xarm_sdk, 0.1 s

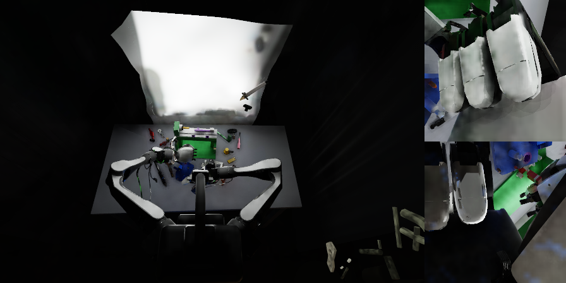R 261 79 107, 10 96 -27, -39 29 88, 96, tips 33 137 69, 38 12 79, 26 76 4, 40 74 -8, 53 73 -26. L 480 107 55, 18 0 -98, -6 -100 -1, 10, tips 37 -91 68, 36 -53 70, 20 -73 12, 33 -72 -2, 47 -71 -16. Camera -172 -18 1301, 51 -3 -86, -1 -100 2
right.set_servo_cartesian([260.8, 79.1, 106.7, 107.1, 23.5, -178.8])
right.set_gripper_position(850)
right.move_thumb(33.4, 136.7, 69.1)
right.move_index(37.9, 12.2, 78.5)
right.move_middle(26.0, 75.7, 4.2)
right.move_ring(39.7, 73.7, -8.3)
right.move_little(53.0, 73.2, -26.0)
left.set_servo_cartesian([480.5, 106.8, 55.2, -179.6, -10.4, -3.5])
left.set_gripper_position(95)
left.move_thumb(37.0, -90.5, 67.6)
left.move_index(35.8, -53.2, 69.8)
left.move_middle(19.9, -72.7, 11.9)
left.move_ring(33.3, -71.8, -2.0)
left.move_little(47.3, -71.2, -15.5)

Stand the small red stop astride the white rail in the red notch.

right.set_servo_cartesian([260.6, 79.1, 106.7, 107.3, 23.3, -178.8])
left.set_servo_cartesian([481.5, 105.6, 53.7, -180.2, -9.1, -2.9])
left.set_gripper_position(0)
left.move_thumb(37.0, -90.7, 67.7)
left.move_index(35.8, -53.1, 69.8)
